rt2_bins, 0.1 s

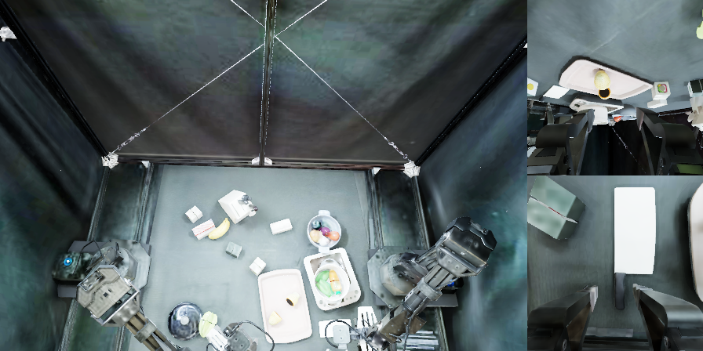R -184 -319 34, -1 9 -100, 100 4 -1, 40. L -185 30 114, 55 -53 -65, 70 72 1, 52. Camera -226 18 1241, 44 -2 -90, 2 -100 3

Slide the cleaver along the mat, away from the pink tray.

0 129 128 126 128 128 128 99 128 128 128 128 128 128 50
